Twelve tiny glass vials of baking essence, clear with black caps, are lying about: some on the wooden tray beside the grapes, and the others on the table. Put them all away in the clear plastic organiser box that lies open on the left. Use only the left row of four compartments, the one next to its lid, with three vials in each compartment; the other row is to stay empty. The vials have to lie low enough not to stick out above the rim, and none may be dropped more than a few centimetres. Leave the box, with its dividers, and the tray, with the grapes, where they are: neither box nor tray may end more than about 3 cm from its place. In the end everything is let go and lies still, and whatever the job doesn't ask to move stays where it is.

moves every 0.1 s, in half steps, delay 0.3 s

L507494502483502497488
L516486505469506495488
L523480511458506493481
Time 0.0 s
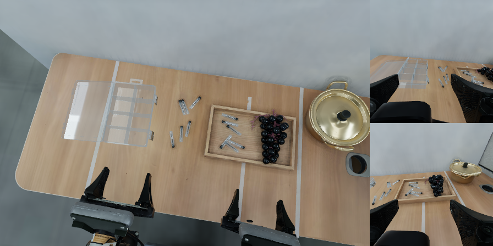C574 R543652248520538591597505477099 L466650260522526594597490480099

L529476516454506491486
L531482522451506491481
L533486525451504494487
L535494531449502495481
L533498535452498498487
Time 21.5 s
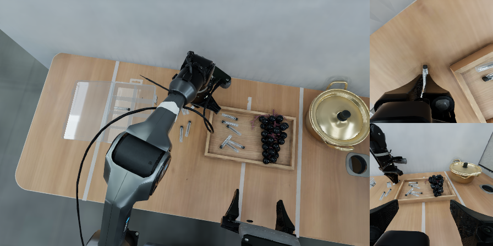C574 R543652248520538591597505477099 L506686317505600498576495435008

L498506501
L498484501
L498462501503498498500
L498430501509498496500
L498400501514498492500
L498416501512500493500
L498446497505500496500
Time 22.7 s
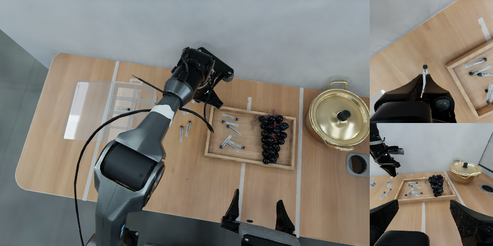C574 R543652248520538591597505477099 L507675318508599506576498435008

L498486501
L500488503
L501490504
L500494503
hold
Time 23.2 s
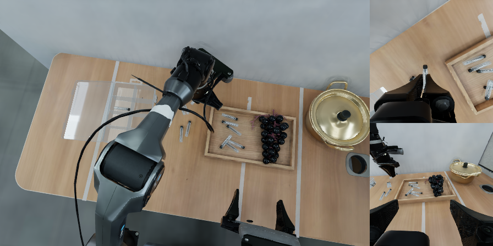C574 R543652248520538591597505477099 L506674317507600504576497435008

hold
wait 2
L479500498501514502500
L456498497501526504500
L429498495500534507500
L415500495500538507500
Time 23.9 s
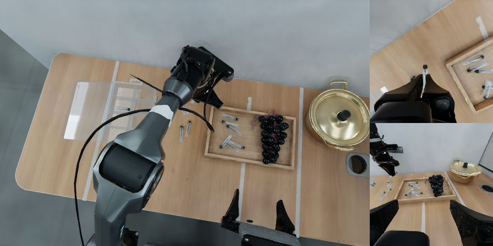C574 R543652248520538591597505477099 L506673317508600505576497435008

L424502498499532506500
L424502498501534504500
L422502498501534504500
L429502497501532504500
L424502498501532504500
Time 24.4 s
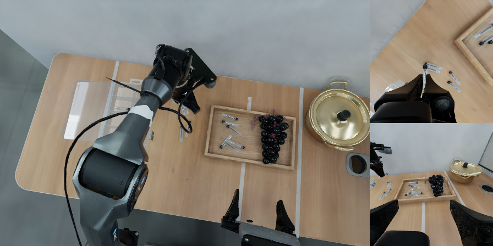C574 R543652248520538591597505477099 L491671316505600502558498419008

L420504496499534506500
L429506497499532506500
L425506495498534504500
L419508495498536504500
L426508494498532504500
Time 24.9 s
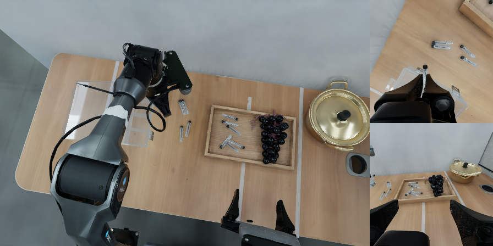C574 R543652248520538591597505477099 L476670315503600500540499408008

L424510494498532504500
L421510493498534504500
L429510495498532504500
L434510494498536504500
L439510495497542502500
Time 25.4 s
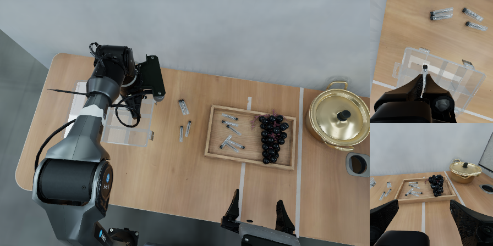C574 R543652248520538591597505477099 L461670314502600498519498402008

L454514494497538502500
L466520495498532501500
L484528499498518501500
L493538498498508501500
L499546498
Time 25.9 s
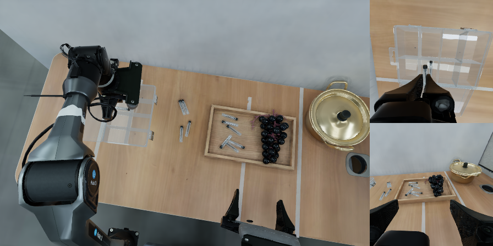C574 R543652248520538591597505477099 L447670314500600498493498400008

L499550498
L499548498
L498544497
L499540496
L499538496
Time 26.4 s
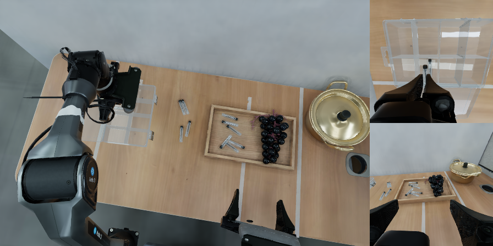C574 R543652248520538591597505477099 L446676314500600498488498401008

L499534496
L499534496
L499532496
L499528496497500500505
L499522496497500500505
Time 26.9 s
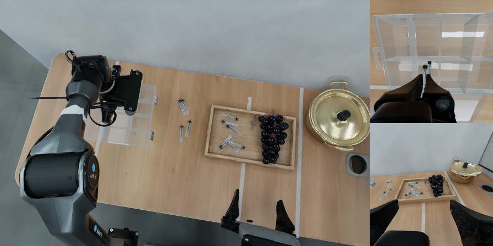C574 R543652248520538591597505477099 L446679314500600498488498401008

L498520494
L501518494
L501518494
L501514494
L500510497
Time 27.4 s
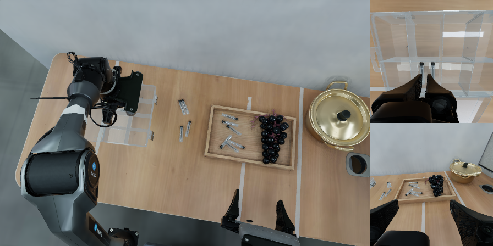C574 R543652248520538591597505477099 L446681314500600498488498401012

L499504498
hold
hold
hold
L500482500
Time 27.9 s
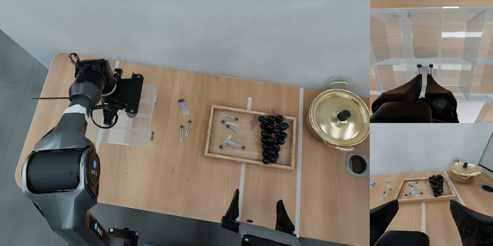C574 R543652248520538591597505477099 L446683313500600497488497401012

L500464500
L498440501
L500418503
L512434499502488499500
L522458494500476500500
L542480487499462498513
L560486484500456497513
L569490479500454497507
